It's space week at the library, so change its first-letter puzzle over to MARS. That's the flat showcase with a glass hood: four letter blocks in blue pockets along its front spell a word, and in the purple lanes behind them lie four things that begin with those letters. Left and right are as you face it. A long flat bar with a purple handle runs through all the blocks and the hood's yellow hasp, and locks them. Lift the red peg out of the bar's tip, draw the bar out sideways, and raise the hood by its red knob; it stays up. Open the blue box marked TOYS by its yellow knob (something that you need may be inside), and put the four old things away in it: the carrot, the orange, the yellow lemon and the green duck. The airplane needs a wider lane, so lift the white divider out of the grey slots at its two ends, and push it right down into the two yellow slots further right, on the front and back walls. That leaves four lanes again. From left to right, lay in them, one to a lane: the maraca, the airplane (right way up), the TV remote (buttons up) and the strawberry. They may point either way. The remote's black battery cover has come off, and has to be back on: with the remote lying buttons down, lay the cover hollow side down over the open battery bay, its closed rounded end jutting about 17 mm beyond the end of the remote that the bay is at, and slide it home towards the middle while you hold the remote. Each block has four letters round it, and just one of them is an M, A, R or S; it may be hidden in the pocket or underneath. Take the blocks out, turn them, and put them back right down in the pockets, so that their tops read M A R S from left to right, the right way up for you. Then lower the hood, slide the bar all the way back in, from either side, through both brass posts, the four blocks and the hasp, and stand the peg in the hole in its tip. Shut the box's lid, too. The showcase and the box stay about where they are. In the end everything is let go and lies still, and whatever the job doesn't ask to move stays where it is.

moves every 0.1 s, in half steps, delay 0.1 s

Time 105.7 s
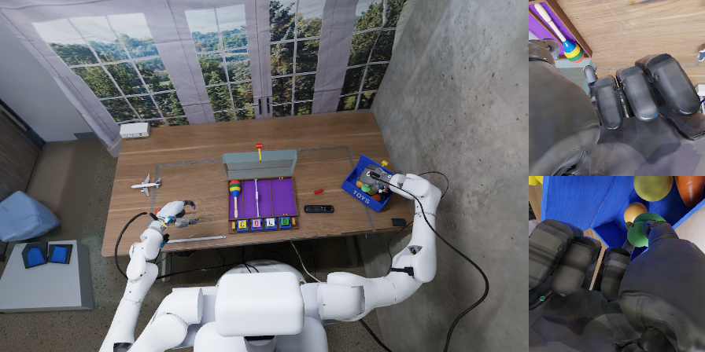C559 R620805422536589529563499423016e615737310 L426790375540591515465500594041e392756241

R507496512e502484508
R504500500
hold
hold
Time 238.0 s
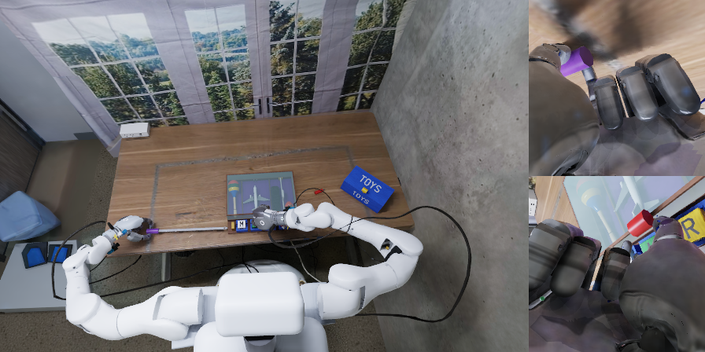C559 R497808382496572569600500506039e611737321 L367830371526597502492500600019e373742275

R521472519483530513500
R529484533475542517500
R536494546471548519500 Le504512496
R538498548469548519500 Le506514494
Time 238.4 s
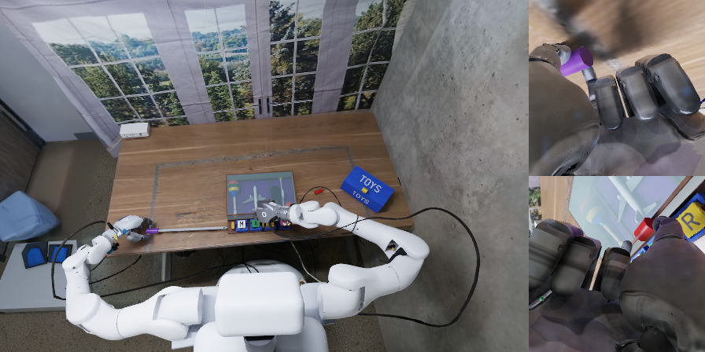C559 R501803386503583555597512478039e613734318 L367830370526597501492501600019e373742275

R538498550469550519500 L498496504
R538496550471550519500 L498494504
R536498546471550519500
R536498546469550519500
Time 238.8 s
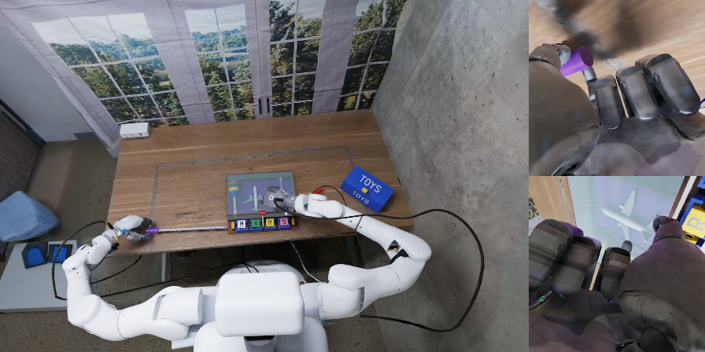C559 R508802395506594533580515442039e614734317 L367829371526597502492500600019e374744275

R536498544469548521500 L502504498
R534496546471548521500e496518496
R534496546469548519500e494522498
R530496543469548521500
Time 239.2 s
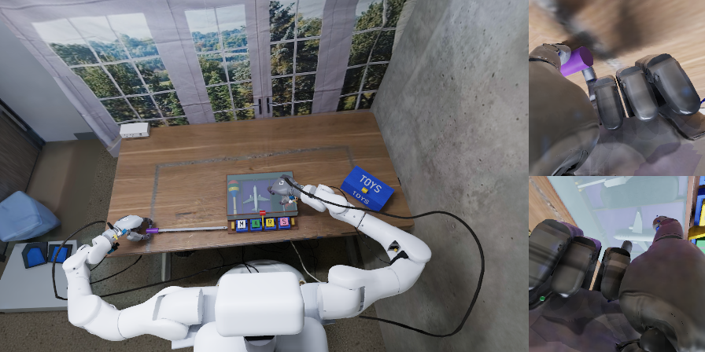C559 R514802402500599511557509418039e614735317 L367830371526597502492500600019e374744275

R522496537477538517500
R519496529483530513500
R507498514490516508500
R502498506
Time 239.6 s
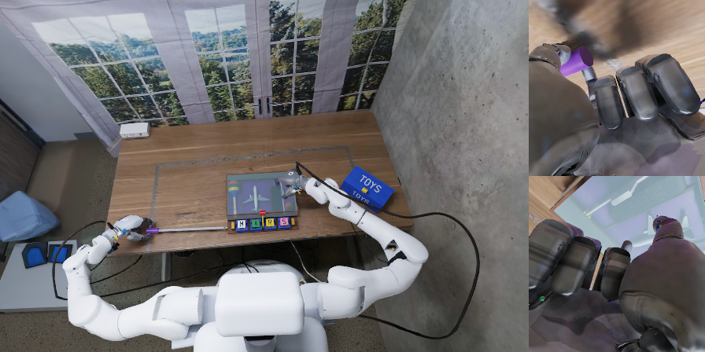C559 R519801409490599496533500406039e612737317 L367830371526597502492500600019e374744275

R496498500
hold
hold
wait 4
R522500493500506506476 L512500501500498502490
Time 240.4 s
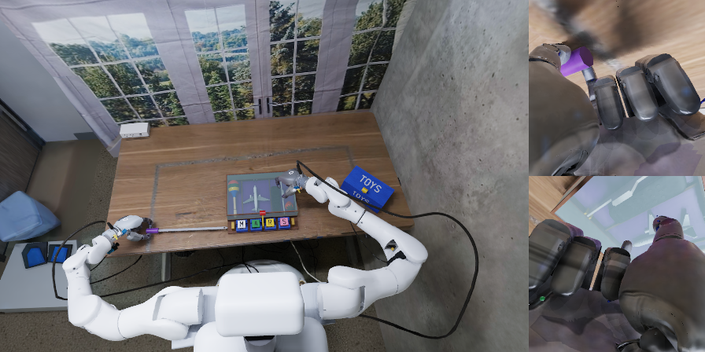C559 R518801409490599496533500406039e613736317 L367830371526597502492500600019e374744274

R543500484497512512476 L524498499500494502490
R581506470495520518486 L534498498
R604510461495526524495 L534502496
R608536461493524518500 L532502497
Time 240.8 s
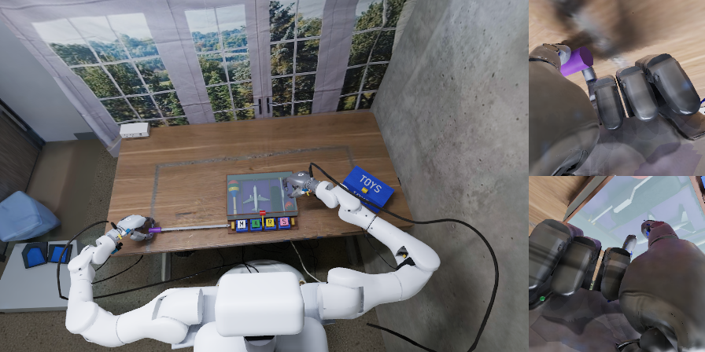C559 R527799406475597496523502403012e618731309 L371830372525597503489500599019e374742269

R594560460493520514500 L532500497
R566592467493514512500 L520500499
R551624468494510508500 L510500498
R515622473494506506500
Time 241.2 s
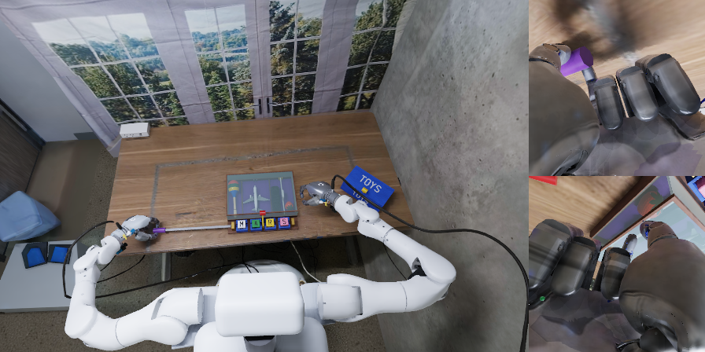C559 R542810401464593499510502401011e622725298 L375830371525597503489500599019e374742267

R489604479494504502500
R469576487
R468562493
R480536495e486544493
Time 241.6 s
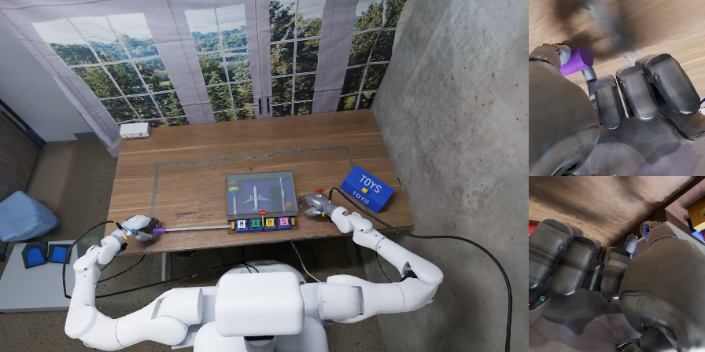C559 R541829398463593497508500400011e619736298 L375830371525597503489500599019e374742267

R492514496e492524492
hold
hold
hold
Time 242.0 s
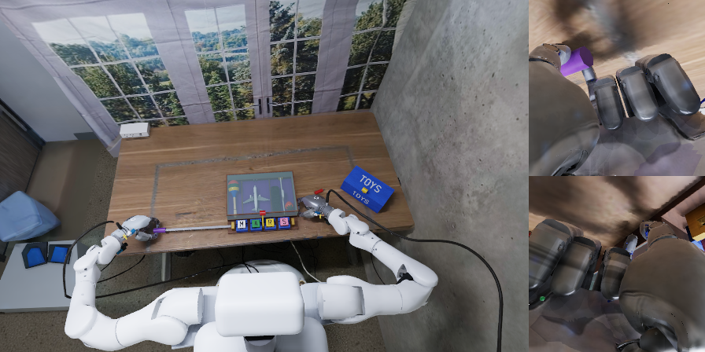C559 R539832398463593497507500400011e618741297 L375830371525597503489500599019e374742266

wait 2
L524500501500500500509
L548500504
L570500503
L576498503
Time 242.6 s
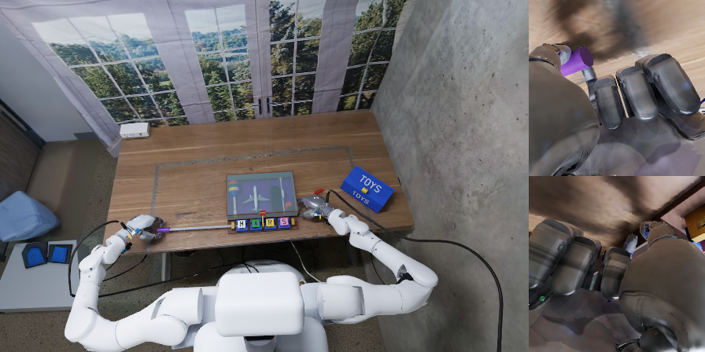C559 R539832398463593497508500400011e618741297 L381830372525597503489500599019e375742264

L580498504
L582498504
L584498504
L582498504
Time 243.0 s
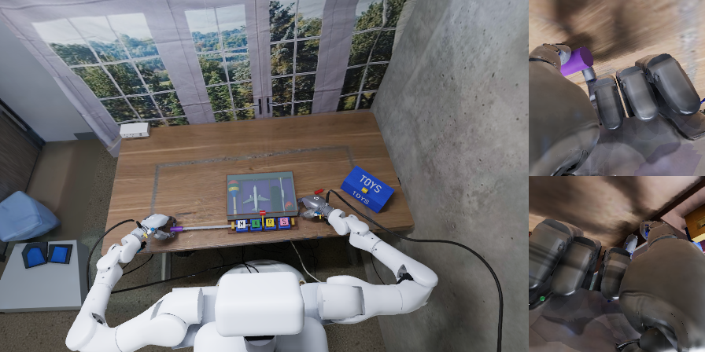C559 R539832398463593497508500400011e618741297 L396830373525597503489500599019e376743259

L582500504
L580500502
L576500501
L570500503
